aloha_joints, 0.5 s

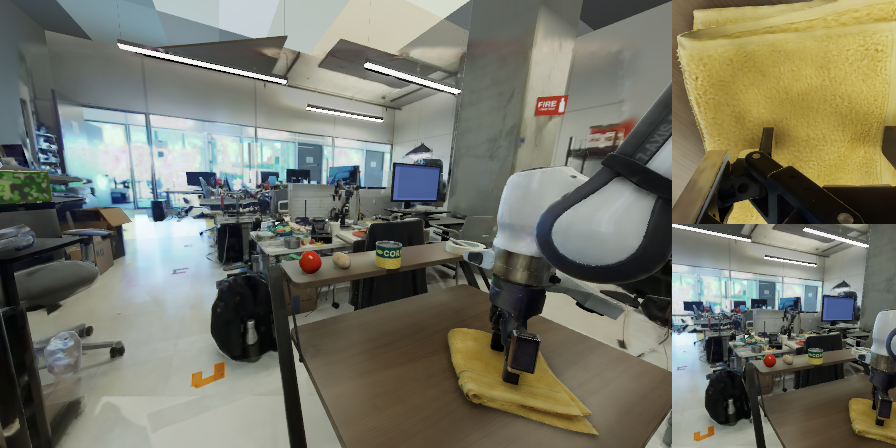R joints -1 46 4 -113 -9 160 -35, 583 37 22, 0 0 -100, -71 71 0, 80. Camera 364 476 340, 90 -40 -18, -40 -92 3
[-0.024, 0.807, 0.064, -1.978, -0.165, 2.792, -0.606, 0.90]

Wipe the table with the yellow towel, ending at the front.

[-0.038, 0.748, 0.072, -1.988, -0.157, 2.737, -0.619, 0.90]
